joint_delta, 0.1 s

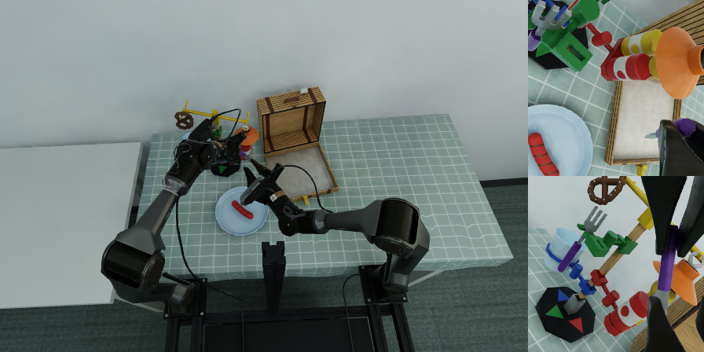R joints 67 102 -53 51 -52 -75, 308 74 230, 88 48 -5, 41 -69 59, 25. L joints -24 83 -74 -7 46 -51, 351 116 259, 56 -34 -76, 28 -78 56, 10. Camera -155 49 981, 50 -1 -87, -7 -100 -2

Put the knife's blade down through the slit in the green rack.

R474422591443524608501 L502490479551520593490
